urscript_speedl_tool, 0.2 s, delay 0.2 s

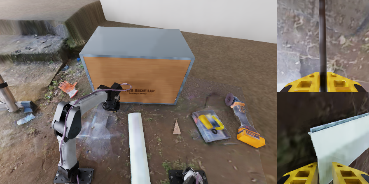R 24 774 -12, -6 78 63, -8 -63 77, 17. L -171 726 485, -1 98 18, 100 3 -8, 8. Camera 807, 0 74 67, 100 0 0

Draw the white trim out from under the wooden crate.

speedl(in_tool([0.003, -0.004, -0.004, 0.00, -0.01, -0.01]), a=5) # right
rq_move(169) # right
speedl(in_tool([0.000, 0.000, 0.000, 0.00, 0.00, 0.00]), a=5) # left
rq_move(255) # left
